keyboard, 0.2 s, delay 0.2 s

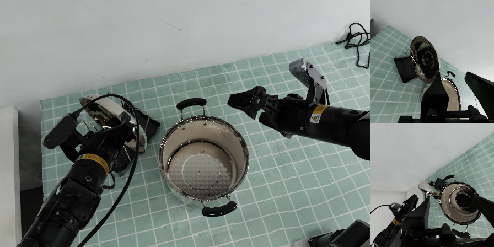R 128 507 300, -64 58 50, 69 72 5, 100. L -144 550 286, 9 53 84, 72 -61 31, 57. Camera 823, 0 88 47, 100 0 0

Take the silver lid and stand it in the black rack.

L> s1 z2
